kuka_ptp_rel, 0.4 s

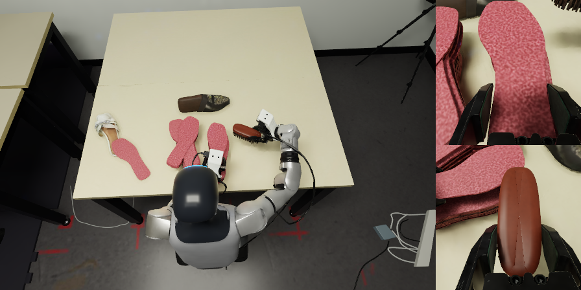R joints -60 -60 18 36 26 22 80, 362 -195 141, 37 72 -59, 88 -47 -2, 43. L joints -40 -1 -38 -29 -63 66 87, 286 -46 93, 86 -17 -47, -24 -97 -9, 56. Camera -139 -43 1031, 46 -1 -89, -5 -100 -1

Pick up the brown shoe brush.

R: PTP_REL {A1 0.25, A2 -0.15, A3 -0.04, A4 -0.15, A5 0.19, A6 -0.06, A7 -0.06}
R: GRIP(0.0)
L: PTP_REL {A1 0.12, A2 -0.12, A3 -0.30, A4 0.07, A5 0.31, A6 -0.15, A7 -0.01}
L: GRIP(44.7)
